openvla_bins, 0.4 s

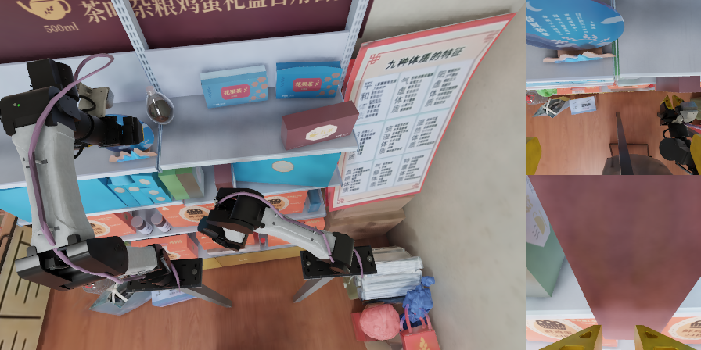R -144 107 1069, -13 -60 79, 99 -11 8, 19. L -353 -90 664, -1 3 100, 99 -11 2, 94. Camera 1093, -2 -47 -88

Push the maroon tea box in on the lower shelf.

130 128 151 132 129 127 50 128 128 128 128 128 128 255
